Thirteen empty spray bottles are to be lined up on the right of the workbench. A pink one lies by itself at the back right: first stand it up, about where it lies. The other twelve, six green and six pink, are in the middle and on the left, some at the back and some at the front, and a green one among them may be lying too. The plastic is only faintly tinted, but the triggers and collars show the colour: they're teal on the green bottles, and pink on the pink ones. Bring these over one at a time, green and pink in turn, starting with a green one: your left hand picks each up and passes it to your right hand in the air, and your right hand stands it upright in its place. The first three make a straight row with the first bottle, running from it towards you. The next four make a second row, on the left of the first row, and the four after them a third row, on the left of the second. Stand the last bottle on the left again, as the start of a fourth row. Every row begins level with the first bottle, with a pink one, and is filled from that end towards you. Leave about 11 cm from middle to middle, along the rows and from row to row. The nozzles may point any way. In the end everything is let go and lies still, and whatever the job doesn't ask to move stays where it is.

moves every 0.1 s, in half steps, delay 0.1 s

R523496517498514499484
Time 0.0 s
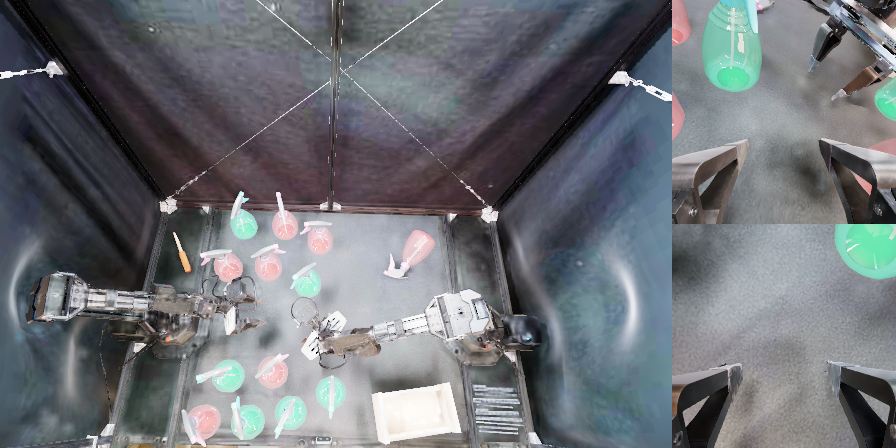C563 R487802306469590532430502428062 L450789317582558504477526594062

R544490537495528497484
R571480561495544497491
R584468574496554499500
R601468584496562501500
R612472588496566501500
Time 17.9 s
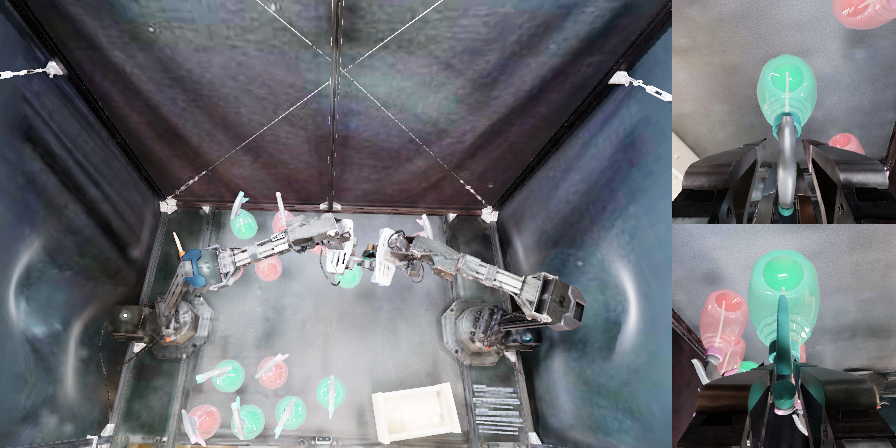C563 R520754345448584513522498598010 L514755346526597496481501402032

R501502506 L498490500500500500519
R501500506 L496482501500500500519
R522510505499500494491 L493462504500500498511
R544516502498500492491 L488450503
R568514502496502493491 L483438506
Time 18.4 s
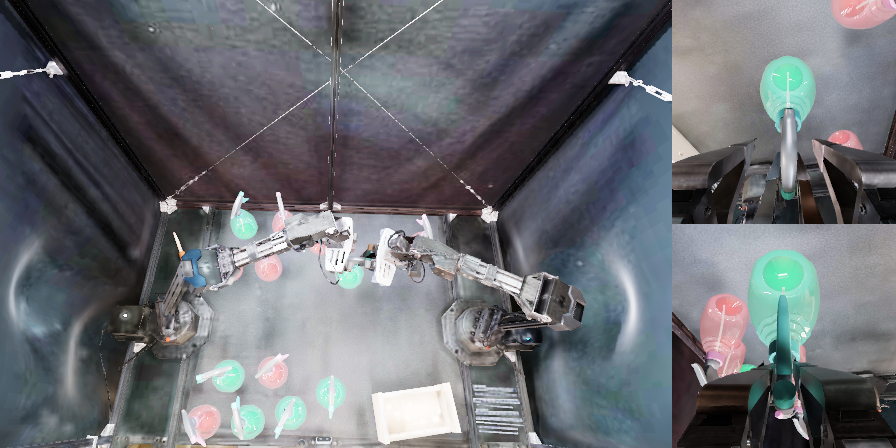C563 R523757345450586512522499598010 L513750346526596496480501402050

R583508502495506495491 L482430509
R592504506495510497491 L472452528499494502500
R598504507496514499491 L463484548497488505500
R602504506496516501491 L451510570497482505500
R604506505497518503491 L443516578497478503500
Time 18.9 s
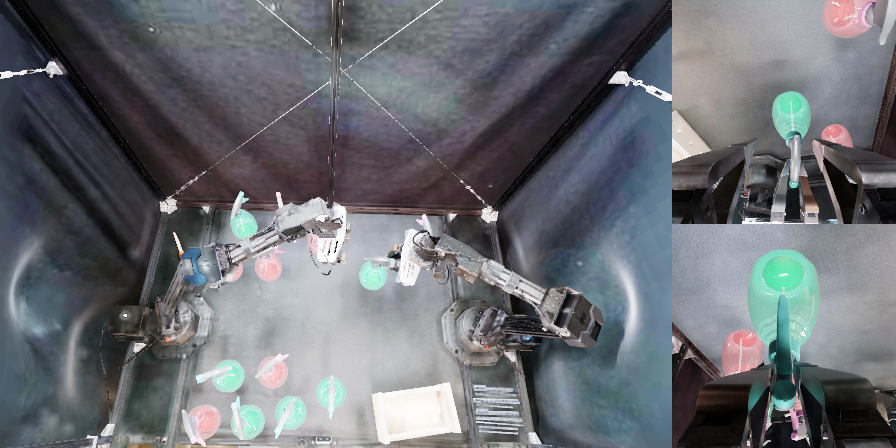C563 R541758346453587512528501596010 L508740349526596496483500401050

R602508506499522502491 L436524584498476499500
R602508504499526502491 L433532587499474494500
R599512502500528502491 L431540587500472492500
R596514503502530501491 L428546586501472489500
R587520503502530500491 L431550579503472487500
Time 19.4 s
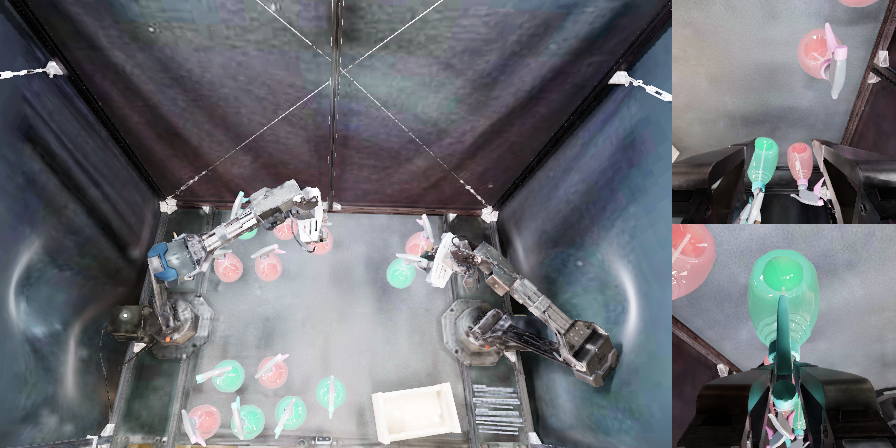C563 R563758346454586522545502589010 L494744366530595501502500400050

R583522502501530498491 L434554574505472486500
R571524505501526498491 L443556560501474489500
R563526505501524496491 L450556547500478490500
R536520503499514496491 L468540529499486494500
R517512502499506496491 L483524516500494498500
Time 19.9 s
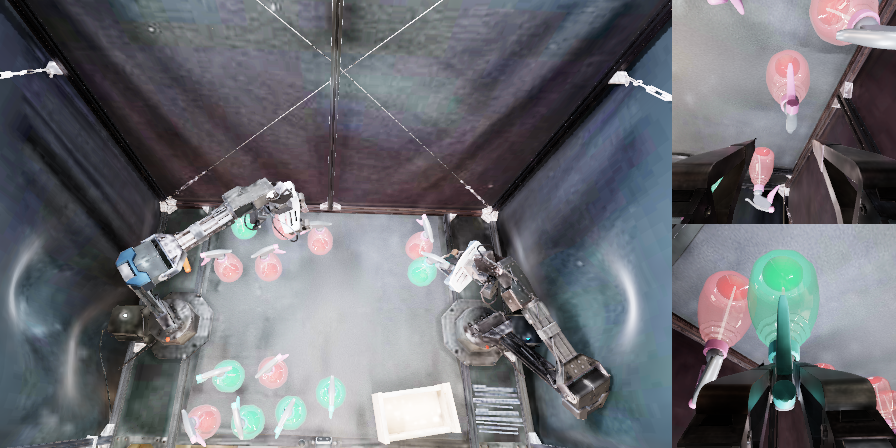C563 R581762347460585534563499577010 L481754380539591510522501402050

R504506499 L493516506
R500506500 L497514503
R500506500 L497514503
R499506502 L497514503
R498506500 L497514503
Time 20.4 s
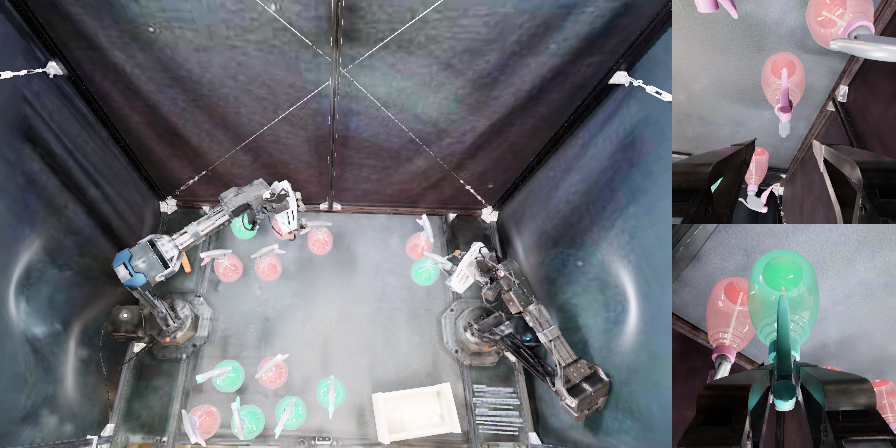C563 R581762347461585534564498577010 L481754380540591510523501403050

R498506500 L497514503
R499506502 L497514503
R499504502 L497514503
R498504500 L497514503
R498506500 L497514503
R498506500 L497514503
R499504502 L499512504
R499504502 L499510504
R499504502 L499508504
R499504502 L499508504
R499504502 L499508504
R498504500 L499508502
R498504500 L499508504
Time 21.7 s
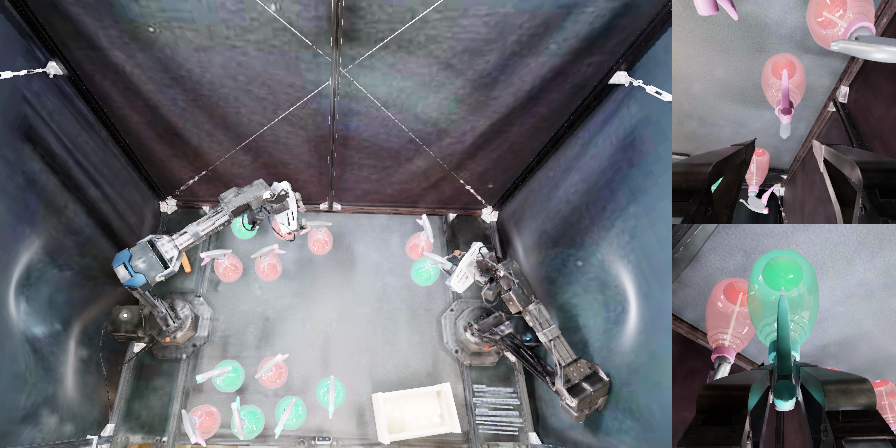C563 R581763347461586534563498577010 L481754380539591510522501403050

L499508502
L499508502
L499508502
L500508502
L499508502
L500508502
L500508502
